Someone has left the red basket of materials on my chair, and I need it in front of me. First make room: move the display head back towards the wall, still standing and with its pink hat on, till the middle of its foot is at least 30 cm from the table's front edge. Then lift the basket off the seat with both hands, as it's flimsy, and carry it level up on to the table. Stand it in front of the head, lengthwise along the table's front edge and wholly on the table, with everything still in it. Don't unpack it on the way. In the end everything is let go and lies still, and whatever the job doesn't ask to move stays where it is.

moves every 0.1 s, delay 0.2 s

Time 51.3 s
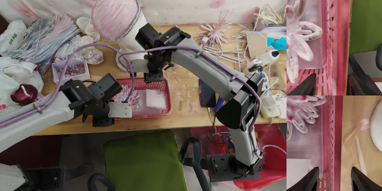C570 R509651328478597501490497599038 L473656287519598498509497400039

R537443477497510515505 L466445495502491485506
R541443473500512517513 L460458492500489486512
R530449480504511518510 L464476490498490489509
R518467488504509515506 L473491490496492493505
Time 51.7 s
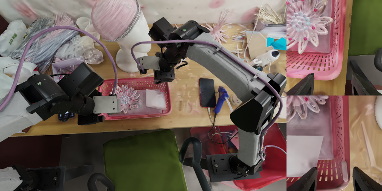C570 R520643323474597497498503600045 L466638287531595507515502401046

R512484492501507511500 L480498492495494495500
R507493494500505508500 L486499495496495495500
R506492495500504507505 L489498496497496495506
R506488496502504507505 L491499496498497496506
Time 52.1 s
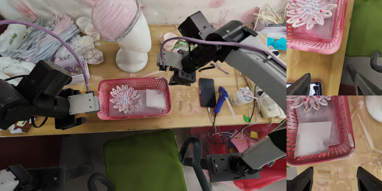C570 R530632318462593502509501600053 L456632285538592511525501403053

R505487496502503507500 L492499497498497496500
R504488495502503506500 L493500497497497497500
R503490496502502506500 L494501498497497497500
R504491496501502505500 L494501498497498497500
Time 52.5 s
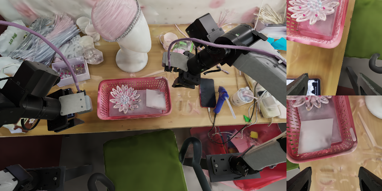C570 R533630317459591504513501599057 L452630284541590513528501404058

R505491496501502505500 L494501498498498497500
R503491497502502505500 L495501498498498498500
R501493497501501504500 L498502498498499498500
R498494498501501504500 L500504499497500499500
